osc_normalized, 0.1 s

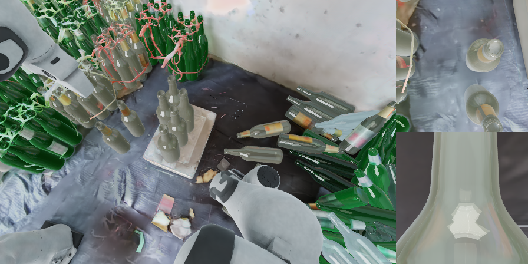R 429 -391 41, 0 0 -100, -32 -95 0, 66. L 492 249 405, 0 1 -100, -20 -98 0, 51. Camera 269 -223 866, 39 12 -91, 30 -95 0

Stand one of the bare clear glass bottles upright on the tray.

[-0.003, 0.005, 0.055, 0.000, 0.000, 0.000, 0.34, 0.000, 0.000, 0.000, 0.000, 0.000, 0.000, -0.33]
